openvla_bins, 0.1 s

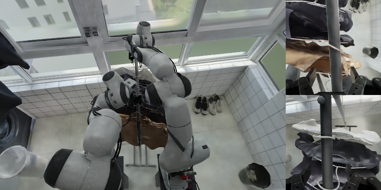R -47 -255 1292, -16 51 85, 99 4 16, 71. L -39 72 1079, 37 47 80, 93 -22 -30, 70. Camera 2300, 0 -51 -86

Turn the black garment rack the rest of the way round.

128 129 130 128 128 128 202 129 129 130 128 128 128 201
